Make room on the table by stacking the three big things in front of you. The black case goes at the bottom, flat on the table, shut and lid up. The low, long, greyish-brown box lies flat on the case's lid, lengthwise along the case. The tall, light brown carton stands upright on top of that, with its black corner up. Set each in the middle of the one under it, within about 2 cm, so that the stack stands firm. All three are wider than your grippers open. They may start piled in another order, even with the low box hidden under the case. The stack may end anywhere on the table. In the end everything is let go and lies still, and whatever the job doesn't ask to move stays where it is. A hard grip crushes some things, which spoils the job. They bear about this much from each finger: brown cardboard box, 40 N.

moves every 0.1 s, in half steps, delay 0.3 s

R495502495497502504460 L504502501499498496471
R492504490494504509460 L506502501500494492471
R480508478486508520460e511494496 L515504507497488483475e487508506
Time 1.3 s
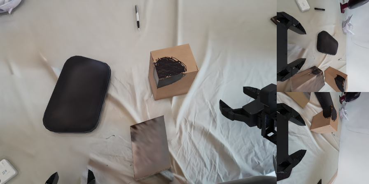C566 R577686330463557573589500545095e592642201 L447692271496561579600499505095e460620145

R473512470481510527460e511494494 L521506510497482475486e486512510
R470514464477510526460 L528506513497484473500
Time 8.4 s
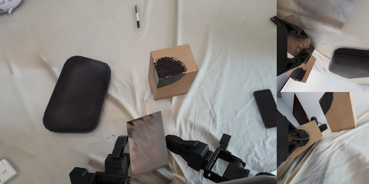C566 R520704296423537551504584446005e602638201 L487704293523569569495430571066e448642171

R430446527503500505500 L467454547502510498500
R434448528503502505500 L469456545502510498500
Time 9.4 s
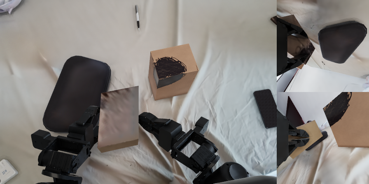C566 R499688312430537561498584446005e591645208 L466688313531568566503430571066e428643189

R425472529501504504500 L467484547500512498500
R425476531501504504500e461516554 L466488549503514496500
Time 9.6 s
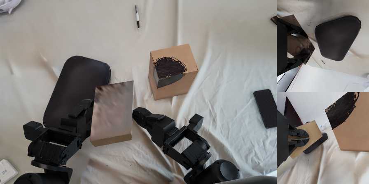C566 R494685316432536564496585447005e588647211 L461686318533568565506430571066e424642193

R425480529501504504500e470514563 L467492547501514496500
R423482530504502503500 L465496546500512498500e485492556
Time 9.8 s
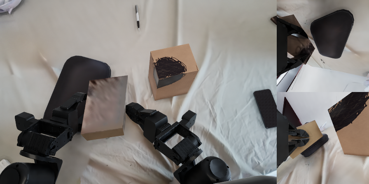C566 R489683320434536565494585447005e583649214 L455684323535568564508430571066e421641199

R421486532503502505500 L465502546500512498500e491490559
R425488533501502504500 L469502547501510496500
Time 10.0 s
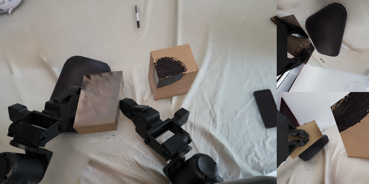C566 R483683324436536568492584447005e578650219 L450683328538568563510429570066e418639204

R427492533502502502500e464502575 L471508547500510498500
R425498533502502502500e473498591 L471512545500510498500
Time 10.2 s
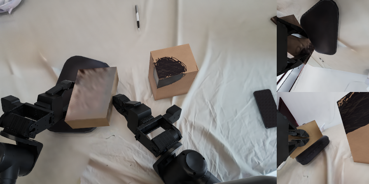C566 R478683328438536569490584447005e574651224 L445683333539568562512429570066e416638210

R427496529 L474514542500510498500
R446490514504496501500 L493508525500508498500
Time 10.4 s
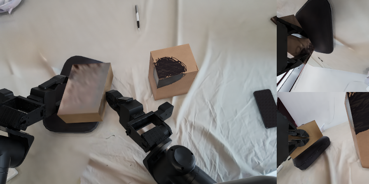C566 R472683332440536571488584447005e569651229 L439684338541568561514429569066e415636216

R455498510e485492546 L503514517501508496500
R457506510e488490551 L505522515501508496500
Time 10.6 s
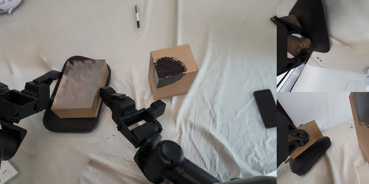C566 R467684336441536572487584447005e566651237 L434685343542568560515429569066e413634222

R459504511 L507522516500506498500
R464500507 L512516512500506498500
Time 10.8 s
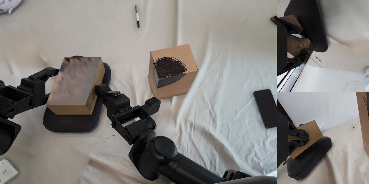C566 R464685338442536573487584448005e564650242 L431686345542568560516429569066e413632227

R465498504503496505500 L515514509500506498500
R467492502 L517512507501506496500
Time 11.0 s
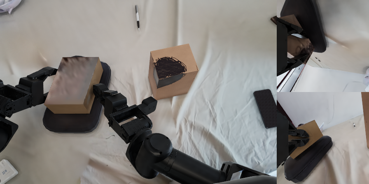C566 R461687340442536573487584448005e563650246 L429688347543568560516429569066e413631230

R469490500 L519510506501506496500
R472492499e496490534 L522510504500506498500
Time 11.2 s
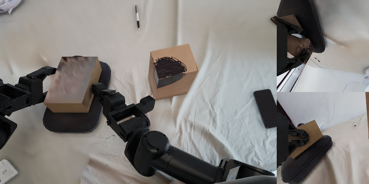C566 R460689341442536573487584448005e562649249 L427690348543568560517429569066e413630233

R472494497e498490534 L524512502500506498500
R474494497 L526512503501506496500
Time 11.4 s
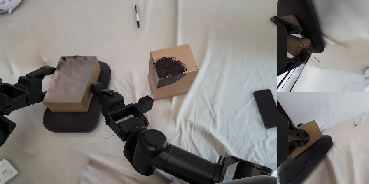C566 R459690342442535573487585448005e562648251 L426691349543568560516429569066e413629234

R476492496 L526510501501506496500
R477486494 L527504499500506498500
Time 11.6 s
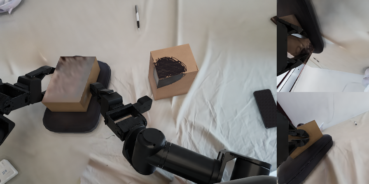C566 R458691342442535573486584448005e562648254 L426692350543568560517429569066e414629236

R477484492e497494514 L527504497498506498500
R477484492e497496514 L527502497498506498500
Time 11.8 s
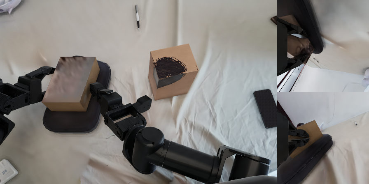C566 R458692343442535573487585449005e562647255 L425693350543568560517429569067e414628237

R479482492 L529502497501506496500
R479484492 L529502497501506496500
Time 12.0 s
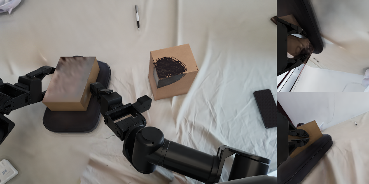C566 R458692343442535574487585449005e562647256 L425693350543568560517429569067e414628237

R479484492 L529502497501506496500
R479484492 L529502495500506498500
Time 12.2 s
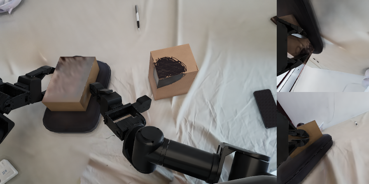C566 R457692343442535573487585449005e562646257 L425693350543568559517429569067e414628238

R479484492 L529502495500506498500
R479484492 L529502497500506498500
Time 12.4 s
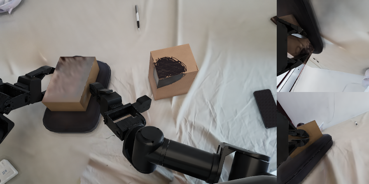C566 R457692343442535573487585449005e562646257 L425693350543568559517429569067e414628238

R479484492 L529502497501506496500
R479484492 L529502495501506496500
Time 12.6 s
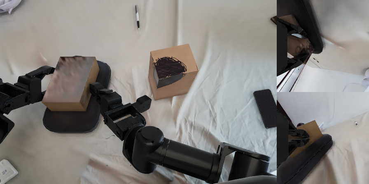C566 R457692343442535573487585449005e562646257 L425693350543568559517429569067e414628238

R479484492 L529502495500506498500
R479484492 L529502497500506498500
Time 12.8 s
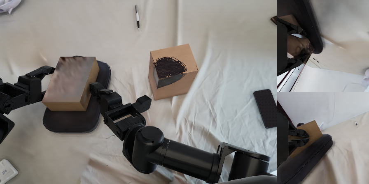C566 R457692343442535573487585449005e562646257 L425693351543568559517429569067e414628238

R479484492 L529502497501506496500
R479484492 L529502495501506496500
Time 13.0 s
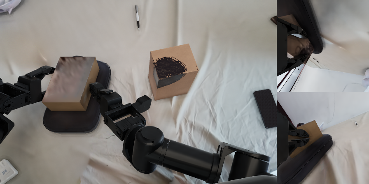C566 R457692343442535573487585449005e562646257 L425693351543568559517429569067e414628238

R479484492 L529502495500506498500
R479484492 L529502495500506498500
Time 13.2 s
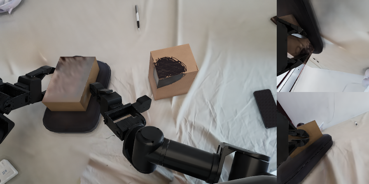C566 R458692343442535573487585449005e562646257 L425693351543568559517429569067e414628238

R479484492 L529502495501506496500
R479484492 L529502495501506496500
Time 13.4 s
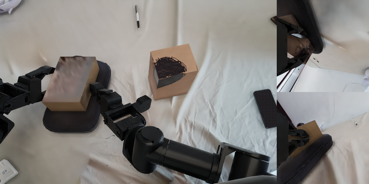C566 R457692343442535573487585449005e562646257 L425693351543568560517429569067e414628238

R479484492 L529502495501506496500
R495490493500498502500 L510500500500504498500
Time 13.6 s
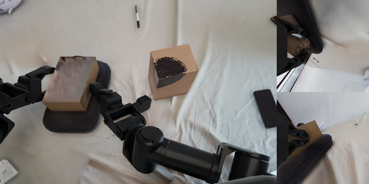C566 R458692343442535573487585449005e562646257 L425693351543568560517429569067e414628238

R509498496500500500500 L491498502500500500500
R524498492 L477500506
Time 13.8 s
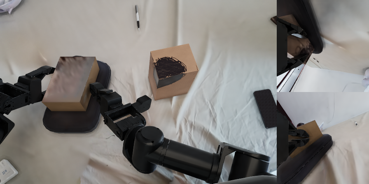C566 R458692343442535573487585449005e562646257 L425693351543568560517429568067e414628238

R538500493e544502506 L464500509
R539500489e547500509 L468476508500498500523
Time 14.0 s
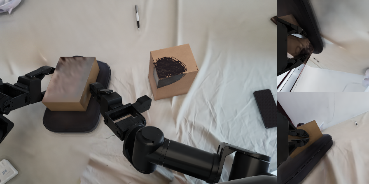C566 R458692342442535573487585448005e562647257 L425693351544568559517429568067e414627238

R531494488502498498500 L480452506502498500523
R538492483504498499500 L491432504504498499519
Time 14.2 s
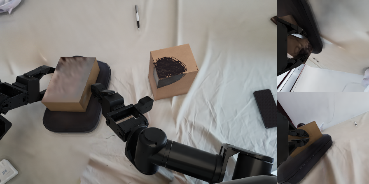C566 R460692341442535573486585448005e565647256 L422693351544567559517429568067e413626240

R553498479505498497500 L492428499504496499509
R557500476 L496424499504496499500
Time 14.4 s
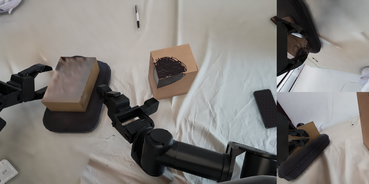C566 R464693340442536573487585449005e570647257 L420690352543568560516429569076e412625241

R536498484502498498500 L498452498
R541498485504498499500 L508456500504498499500
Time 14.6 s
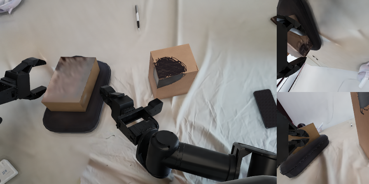C566 R469692339442535573488586450005e575647256 L418684352543567561515428568089e411625238

R558496484506498499500 L515450495504496499500
R573500481505498497500 L522438494507496497500
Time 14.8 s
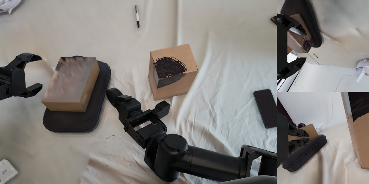C566 R474692337442535573489586450005e580648254 L418677352542566562514428567090e410625235

R547496489 L515458495e508516481
R547492490504498499500 L523470494502498498500e514522482
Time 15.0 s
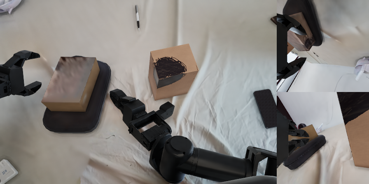C566 R478692335441534574490587452005e585647253 L419673352542565563513427567090e409626233

R559492489506498499500 L538468495504496499500
R577498490505498497500 L546462492506496499500
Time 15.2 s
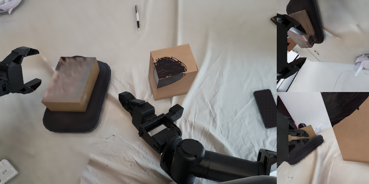C566 R485693333442534574491588453005e591646251 L421667351541564565512426566090e409627230

R548496493 L532476492
R549494497504500499500 L538486493502496498500
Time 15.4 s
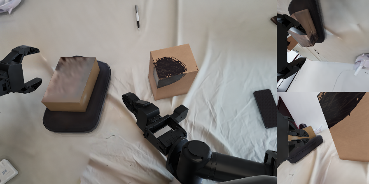C566 R490692332441533574492588454005e596645250 L423664351541563566510425565090e410629228

R560492493506498499500 L548488493503494496500
R576498494 L565484490505496497500
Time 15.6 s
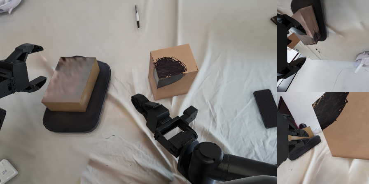C566 R497693331441533574493589455005e602643249 L427661350540562568509424564090e412631226

R549496497504498499500e537482478 L540490491
R549494499e533482478 L549496491504498499500
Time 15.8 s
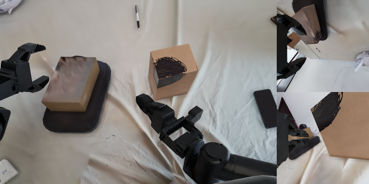C566 R501692330441532574493590456005e606641248 L431659350539561569507423564090e413633224

R563498500504498499500 L559502491504496499500
R578498505507500497500 L580502489505496497500
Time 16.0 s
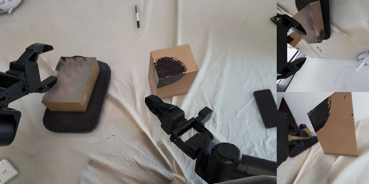C566 R508692330441531574494590457005e612638246 L437658349539560570506422563090e416636222

R548496503 L552502492
R544496502503498496500 L554508492503498496500
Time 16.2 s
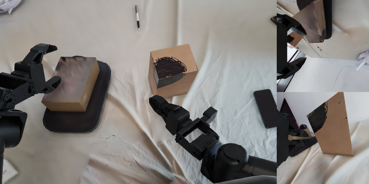C566 R513692329440530574495591458005e615636244 L441658349537559572505422562090e418638221

R552492506504496499500 L560512495504496499500
R567494511507498497500 L581518489505498497500
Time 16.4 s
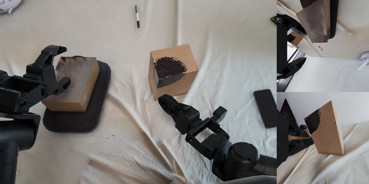C566 R520692329440530575496592460005e620633244 L448658348537558573503421561090e421640219

R546498507 L554512492e541522489
R543498510503500496500 L552518492502498498500e543520490
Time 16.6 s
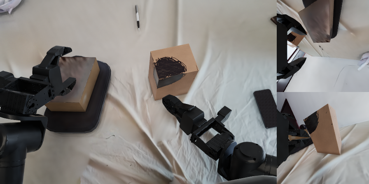C566 R525691329440529574496592461005e623630244 L452658348536556574502420560090e424642218

R548496513504498499500e520478494 L558520495502496498500
R559496519507498497500e523474494 L575526492503496496500
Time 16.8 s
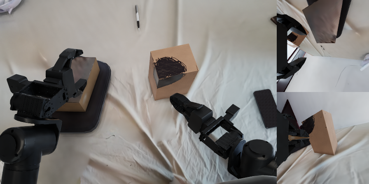C566 R531691330440528575497593463005e626627244 L459660347536555575501419559090e429645217

R542500512 L552518494
R537498517503500496500 L552524494503498496500
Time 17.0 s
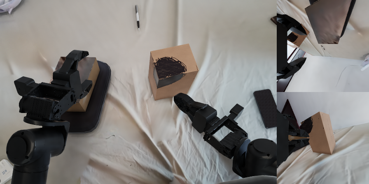C566 R534691331439528574498593463005e628625244 L463662347535554577500418558090e433647216

R541496522505498497500 L555530498504496499500
R553496530507498497500 L573540491503496496500e524508490
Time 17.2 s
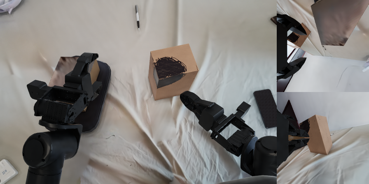C566 R540691332439527575499594465005e630623243 L470664346534553578499418557090e437648215

R535496521 L548528493e503502496
R532494526505498497500 L546532494500498500500
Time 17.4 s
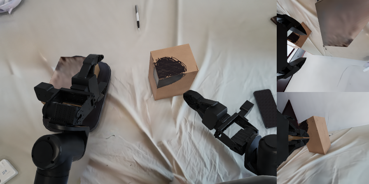C566 R543691333439527575500594466005e632621244 L474666346533551579497417555090e440649214

R532494535505498497500 L549538499504496499500
R544494545507500495500 L566548494503498496500
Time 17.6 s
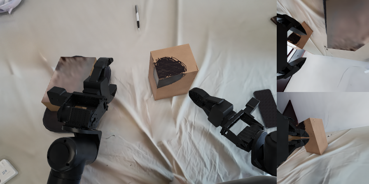C566 R548691335439526575501595467005e633619245 L481669346533550580495416554090e442650214

R529492532 L542538492e508502501
R522494533504498499500 L537536497500498498500e501500506
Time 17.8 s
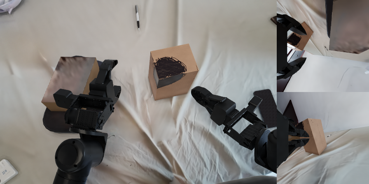C566 R550691337438526574502595468005e633618246 L485672346531549581494415553090e444650213

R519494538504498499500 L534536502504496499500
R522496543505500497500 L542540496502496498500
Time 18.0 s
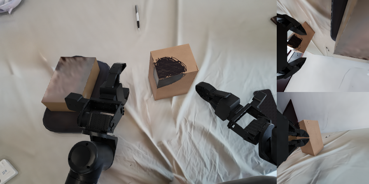C566 R554691341439525575503595470005e633617247 L491676345531548582493415553090e447651213

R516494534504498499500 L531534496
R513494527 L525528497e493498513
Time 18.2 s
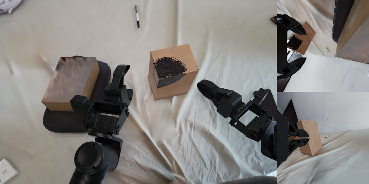C566 R556691344438525574503596471005e633617248 L493679346530547583492415551090e447651214

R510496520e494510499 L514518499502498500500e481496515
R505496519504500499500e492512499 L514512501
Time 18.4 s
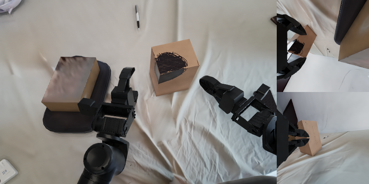C566 R558691347438525575504596472005e633617249 L497683345530546584491414550090e450652214

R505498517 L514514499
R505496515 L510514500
